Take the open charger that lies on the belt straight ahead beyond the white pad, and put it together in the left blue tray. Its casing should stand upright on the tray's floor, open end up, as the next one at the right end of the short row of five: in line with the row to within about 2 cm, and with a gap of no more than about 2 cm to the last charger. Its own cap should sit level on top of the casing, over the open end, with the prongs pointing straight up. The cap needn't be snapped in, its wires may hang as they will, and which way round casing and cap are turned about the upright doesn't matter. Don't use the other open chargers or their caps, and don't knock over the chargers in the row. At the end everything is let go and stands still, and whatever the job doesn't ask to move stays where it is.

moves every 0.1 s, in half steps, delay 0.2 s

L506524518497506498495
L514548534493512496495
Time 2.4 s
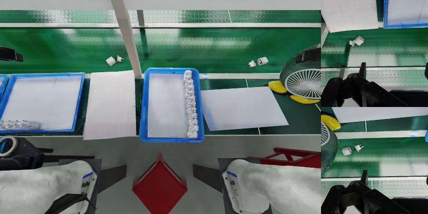C569 R605584317500588548400499501088e588539167 L384583317500587548400499502088e397539167

L520568552490518494500
L522558549491518495500
L526560556491520492500
L529562563489522491500
L531568568490524489500
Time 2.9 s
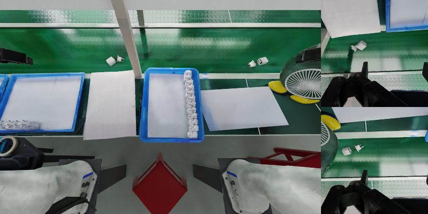C569 R605584317500588548400499501088e588539167 L385591321503589545400499508082e394534172

L526550556492518490500
L526552561492518490491
L526552565491520492491
L529560572490524489493
L523546561491518492500
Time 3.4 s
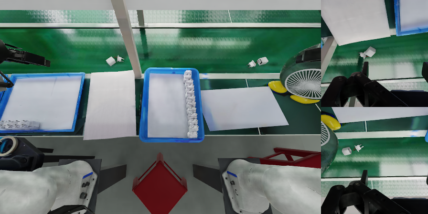C569 R605584317500588548400499501088e588539167 L389603328511591540402504518077e388525185

L521552565493518493500
L523556570494518494500
L527566575495522492500
L521552562497516493500
L518556565496518495493
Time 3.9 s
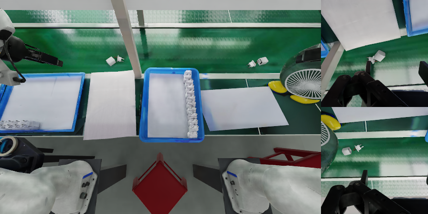C569 R605584317500588548400499501088e588539167 L392613336519592534405509529073e384518201

L519558568498518496493
L522564575499520494494
L516550562499516497500
L516556566502516501500
L516560569504516500500
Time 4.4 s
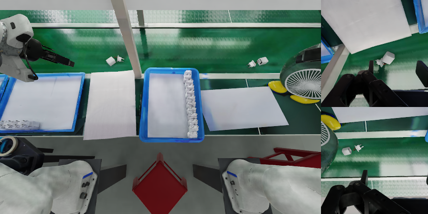C569 R605584317500588548400499501088e588539167 L396624345527591530409514539066e383514219

L521568576504518500500
L513554562503514502500
L511558566504516505500
L513562571507516504500
L516570578510518504500
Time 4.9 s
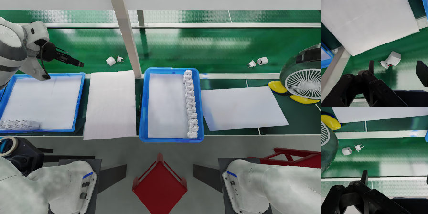C569 R605584317500588548400499501088e588539167 L399635353532590528413516547066e388513236

L512556561506514506500
L515562563505516508500
L519564568507518507500
L525570574510520504500
L520558559508516502500
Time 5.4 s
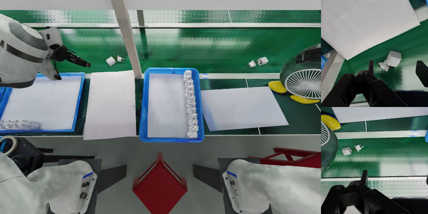C569 R605584317500588548400499501088e588539167 L401645361532590530417512555066e401516252

L518564563508516502500
L518568565508516502500
L521568569511516502500
L517558560509514501500
L518554555507512500500
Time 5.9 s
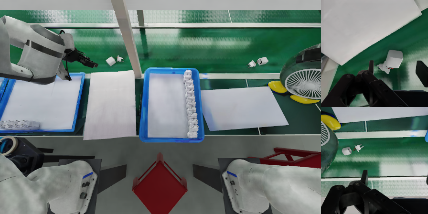C569 R605584317500588548400499501088e588539167 L405656370533589532422506563066e411523266

L515546552507512500500
L515540549507510500500
L515534544506510499500
L515528537507508497500
L514524534507506497500
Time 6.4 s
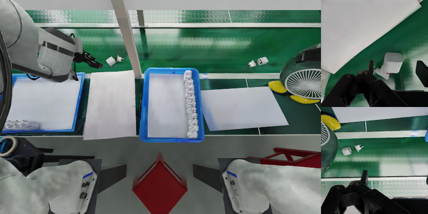C569 R605584317500588548400499501088e588539167 L406665377533588533427502568066e416530275

L513520529507506497500
L514518527505506496500
L514516527504506498500
L512516526505506496500
L511512523505504496500
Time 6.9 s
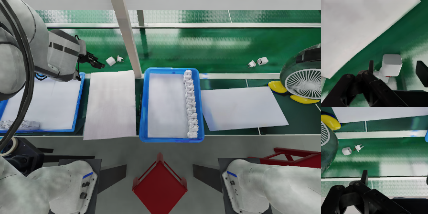C569 R605584317500588548400499501088e588539167 L407669380534588534429500570066e418533279

L509508520
L509504515
L509502515
L510500513
L510500513
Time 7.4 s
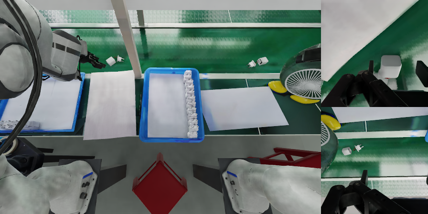C569 R605584317500588548400499501088e588539167 L408671382534588534430500571066e418535281

L507500511
L505502508
L502502504
hold
hold
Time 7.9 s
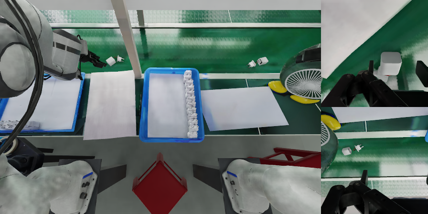C569 R605584317500588548400499501088e588539167 L409671383536587535430500572066e418536282

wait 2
L513514513
L525526525
L533534534
L524534529
L518532528
L512528526
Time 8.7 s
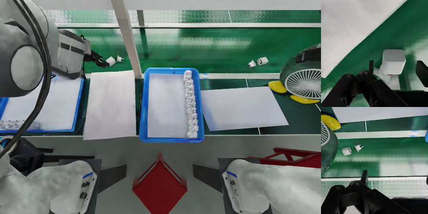C569 R605584317500588548400499501088e588539167 L413673386537586535431500572066e419538284

L510522525
L510518522
L507514519
L507514516
L505514515
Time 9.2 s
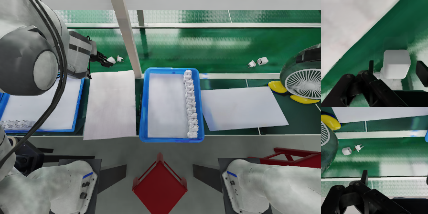C569 R605584317500588548400499501088e588539167 L416678390537586535432500573066e421543287

L505514515
L505514515
L502510513498494503500
L501506510498494503500
L498502508498494503500
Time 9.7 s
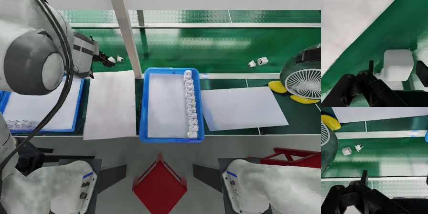C569 R605584317500588548400499501088e588539167 L418680391538586534432500573066e422545289

L497500505498494503500
L495500504
L494500501
L494500501
hold
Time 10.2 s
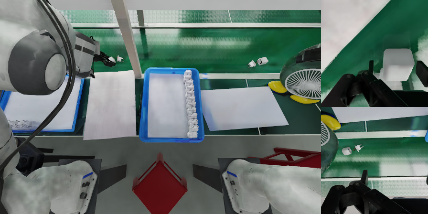C569 R605584317500588548400499501088e588539167 L418681392537586535431501573066e422546289

hold
hold
hold
hold
L501500498500502500460
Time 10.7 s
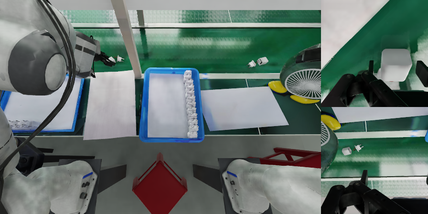C569 R605584317500588548400499501088e588539167 L418681393536587535430500571066e423546289

L501500498500502500460
L501500498500502500460
L501500498500500500460
L500500500500500500460
L500500500500500500461
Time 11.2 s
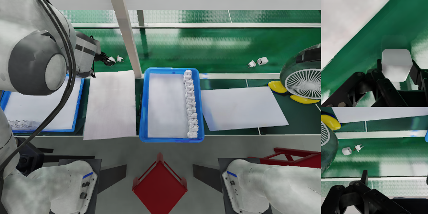C569 R605584317500588548400499501088e588539167 L418681393535587534430500572042e423546289

L500500500500500500461
L500500500500500500461
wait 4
L486470477500498500490
L472442457500494500490
L457428436498490499490
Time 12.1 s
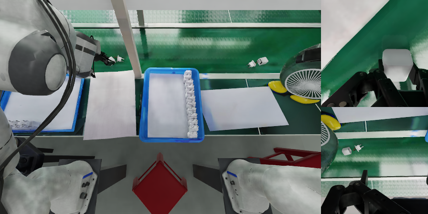C569 R605584317500588548400499501088e588539167 L418681393535587534430500572040e422546289

L452420418497486498490
L454422411498484496490
L452438402498480496490
L451454397497478498490
L447466395497476498490
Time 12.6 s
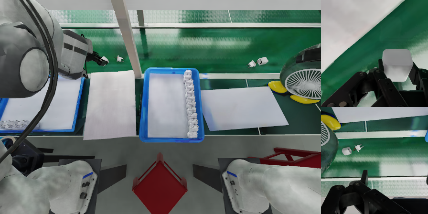C569 R605584317500588548400499501088e588539167 L409673386531588536425499567040e420538283

L465472415498482496490
L465472420500480496490
L460472419500478496490
L453472412502476497490
L465474427502482497490
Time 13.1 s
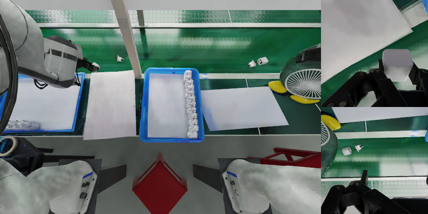C569 R605584317500588548400499501088e588539167 L399670372525589537418499557040e415530276

L465472424503482495490
L461472422505482496490
L451472416505478496490
L464474429505484496490
L462472428505484496490
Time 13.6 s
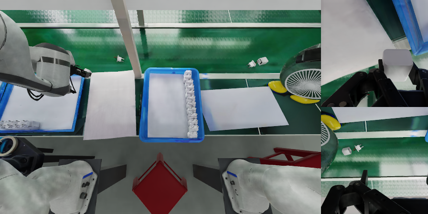C569 R605584317500588548400499501088e588539167 L389669361519590539410499544040e412526271

L459472425507482497490
L449472419507480497490
L462474432508486495490
L461474429508484495490
L458472427508482495490
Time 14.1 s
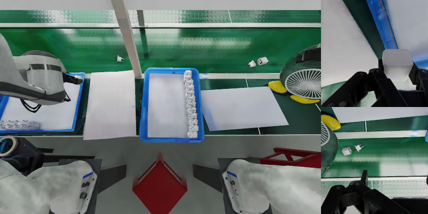C569 R605584317500588548400499501088e588539167 L379668349512590541405499532040e407522265

L450474420508480495490
L465474434508486495490
L464474433509484496490
L460474431509482496490
L454474422509480496490
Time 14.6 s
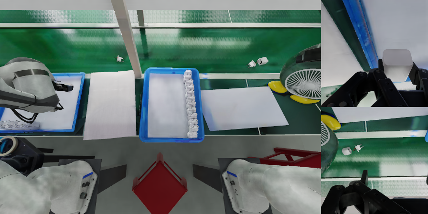C569 R605584317500588548400499501088e588539167 L369667338508590543402499519040e401518259

L466476437509486496490
L464486436509486496490
L464494433511486497490
L461502434508486498490
L468516441508488498490
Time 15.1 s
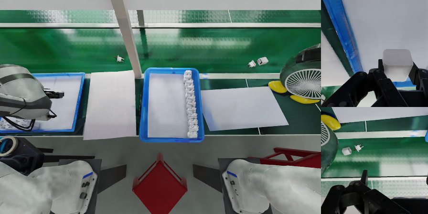C569 R605584317500588548400499501088e588539167 L360666327503589546400499507040e396516254

L478524456509492496490
L488530467509496496490
L490532475508498498490
L491532480
L492530486
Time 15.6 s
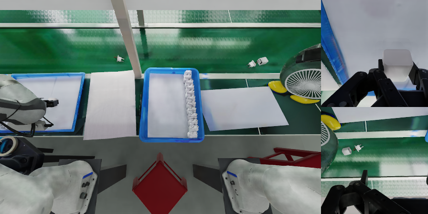C569 R605584317500588548400499501088e588539167 L353670317500588548400500499040e393516253

L496528488
L496524491
L497518493
L498518496
L498518499
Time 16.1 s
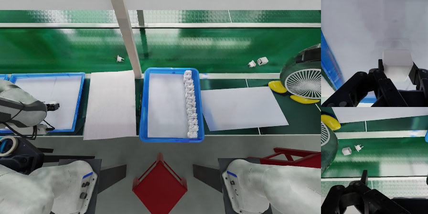C569 R605584317500588548400499501088e588539167 L352674315500588548400501499040e394518258

L497518501
L498512503
L498508503
L497504505
L499502506
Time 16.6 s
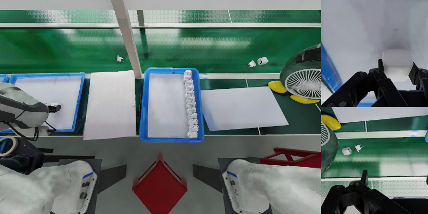C569 R605584317500588548400499501088e588539167 L352677314500588548400501499040e395519262

L499500506
L499500506
L500500504
hold
hold
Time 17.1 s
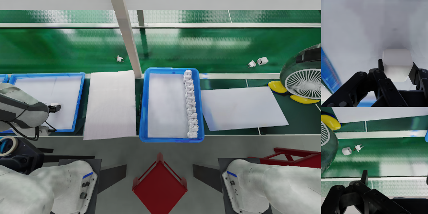C569 R605584317500588548400499501088e588539167 L351677314500587549400500499040e395520262

hold
hold
hold
hold
hold
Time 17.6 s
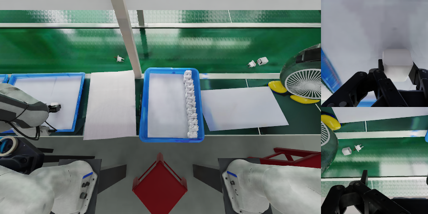C569 R605584317500588548400499501088e588539167 L352677314500587550400500499040e395520262

hold
L498500499500498500518
L498500499500498500518
L501500498500498500518
L501500498498500499513
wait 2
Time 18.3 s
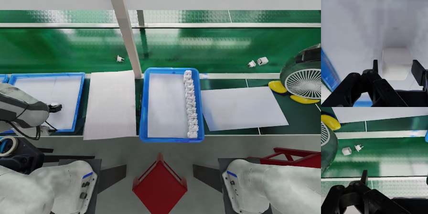C569 R605584317500588548400499501088e588539167 L352677315499586550400500499056e395520262

hold
hold
hold
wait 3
L498492499484498499518
L498484499469498500518
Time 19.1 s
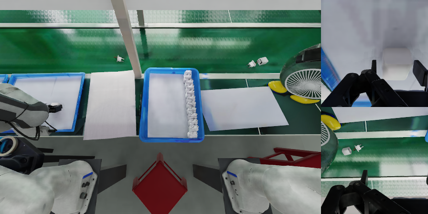C569 R605584317500588548400499501088e588539167 L352677314500587550400500499058e395520262

L499482506462498500518
L502480513464498501509
L504484512468498502500
L506490506471498501500
L507492500472498499500
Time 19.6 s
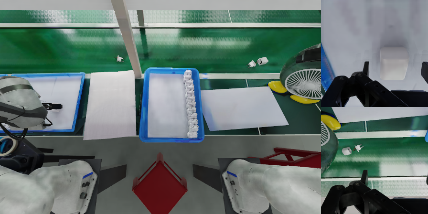C569 R605584317500588548400499501088e588539167 L351677314500595531400500500079e396520263

L510496495472496499500
L510500487469496497500
L512502484466496498500
L513506482458496495500
L510508483453496497500
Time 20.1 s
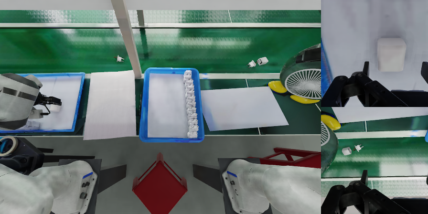C569 R605584317500588548400499501088e588539167 L350675317499599512400499500079e399520263

L503508488447498498500
L494506494443498500500
L489506495441500504500
L486504496439500504500
L486504496439500504500
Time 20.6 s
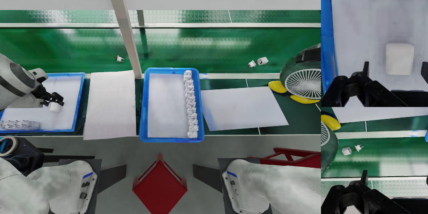C569 R605584317500588548400499501088e588539167 L353676315503599485400502499079e405523268

L488504497440500503500
L489508498440500503490
L489510498441500501490
L488510497442500499481
L488510500440500498489
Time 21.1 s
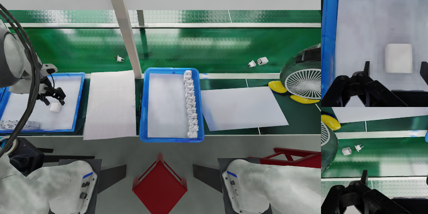C569 R605584317500588548400499501088e588539167 L353676315501588453400500499073e413536283

L490506501456500499491
L491502504472500497500
L494498501485498498500
L500490500491498495500
L503488499494498494500
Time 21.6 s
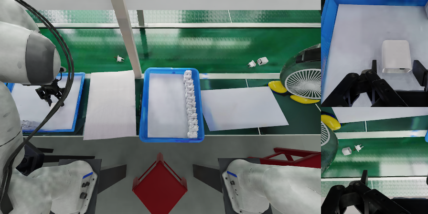C569 R605584317500588548400499501088e588539167 L351679315499573431400498499058e414550295

L504488498496498495500
L503490499496498495500
L501494498
L501496498
hold
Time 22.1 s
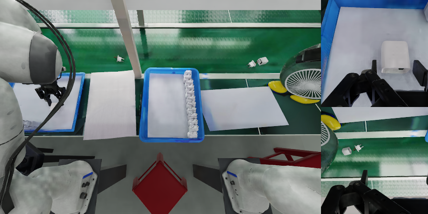C569 R605584317500588548400499501088e588539167 L351678315501571429400499498058e414552296

hold
hold
hold
hold
hold
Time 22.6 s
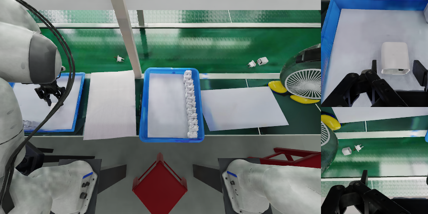C569 R605584317500588548400499501088e588539167 L352677314501570429400500498058e414552296

hold
L502500501500500500460
L502500501500500500460
L500500500500500500460
L500500500500500500460
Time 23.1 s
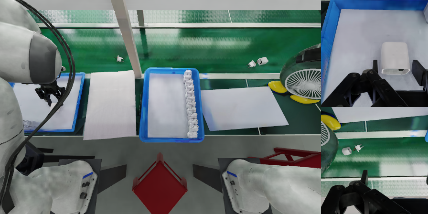C569 R605584317500588548400499501088e588539167 L352677314501570429400500498050e414552296

L500500500500500500461
L500500500500500500461
L500500500500500500461
hold
hold
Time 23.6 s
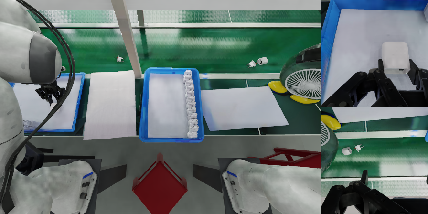C569 R605584317500588548400499501088e588539167 L352678315501570429400500498040e414552296

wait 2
L499486497505492515490
L499470494508484529490
L498458492513478541490
L500452488516474547490
L504458482519474549490
L505466477522472549490
L503474472524470548490
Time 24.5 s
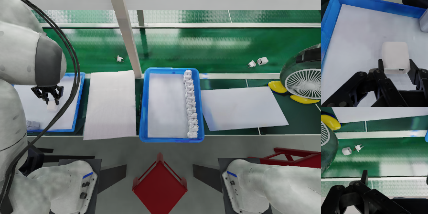C569 R605584317500588548400499501088e588539167 L350673315495572431402482489040e418550293

L501482468526468546490
L499484467526468546490
L499486467527468545490
L500488469528468546490
L502488471529468544490
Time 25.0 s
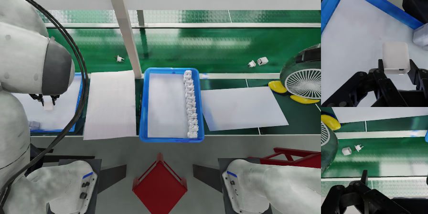C569 R605584317500588548400499501088e588539167 L348669312483576437415457471040e427546287

L502490471530466542490
L502492471533466542490
L501494472534466540490
L501496472536466541490
L501498472536466541490
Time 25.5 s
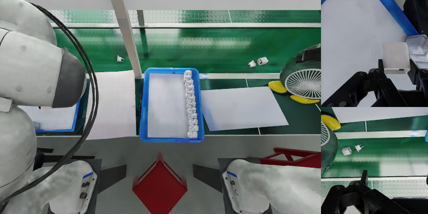C569 R605584317500588548400499501088e588539167 L346666309472578443436441451040e436544280

L498498473536466541490
L493498472536466541490
L491498473537466544490
L488498474538466545490
L486498473538466545490
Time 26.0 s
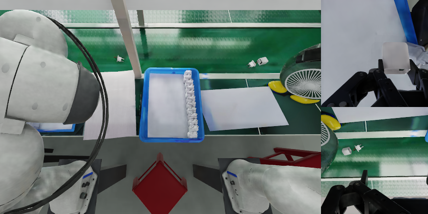C569 R605584317500588548400499501088e588539167 L346665305464580451461440430040e444544274

L486496473539468543490
L483494473539468543490
L483494473541468544490
L483492473542468542490
L483492473544468543490
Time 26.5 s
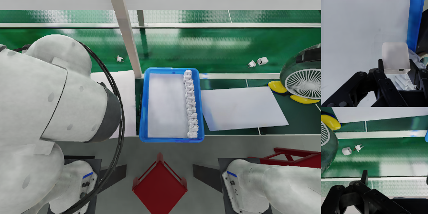C569 R605584317500588548400499501088e588539167 L346666302455579459489449415040e453549268

L483492473545468542490
L485492472545470542490
L485494472546470540490
L481498470546470540490
L479504466546472540490
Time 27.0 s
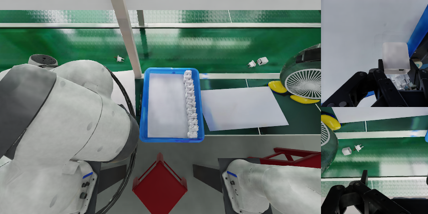C569 R605584317500588548400499501088e588539167 L345666298445577466515469406040e462556262

L475508464540476534490
L473510464534482528490
L475504473525488520490
L477500476519492514490e515524491
L479498480516494512490e511518493
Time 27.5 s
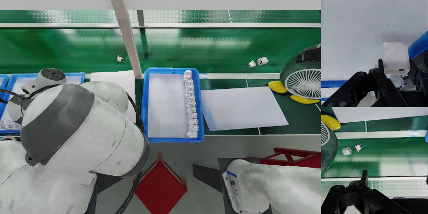C569 R605584317500588548400499501088e588539167 L343670293437573473531491405040e468563257

L479498480513496510490
L478496482511498509490
L478498482511498509490
L480500483512498507490
L480500483510498506490
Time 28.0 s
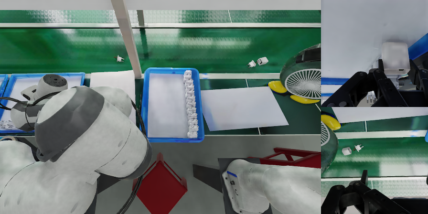C569 R605584317500588548400499501087e588539167 L342672291435572474533496406040e469566257

L483498485510498506490e501506503
L487496487510498504490e502504501
L490496489507498504490
L490496489507498504490
L492496490507498504490
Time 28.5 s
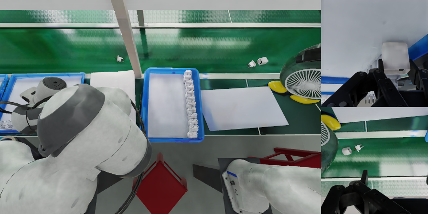C569 R605584317500588548400499501088e588539167 L340672290435571475534498406040e469566258

L492496490507498504490
L494496491
L493496493
L494496494
L494494494
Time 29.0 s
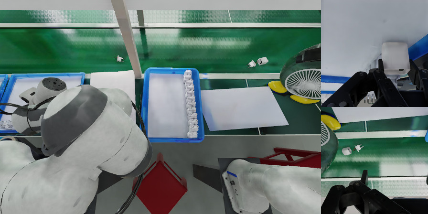C569 R605584317500588548400499501087e588539167 L340672289434571475535499406040e469567258

L496494495
L497494498
L499496502
L501496503
L502498504
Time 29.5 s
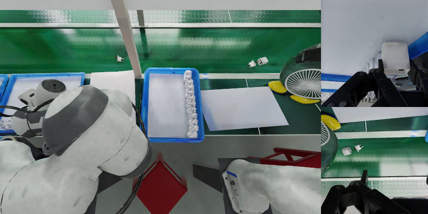C569 R605584317500588548400499501088e588539167 L339672288434571476535501406040e469567258

hold
hold
L503498502500500500520
L502498501500500500520
L502498501500500500520
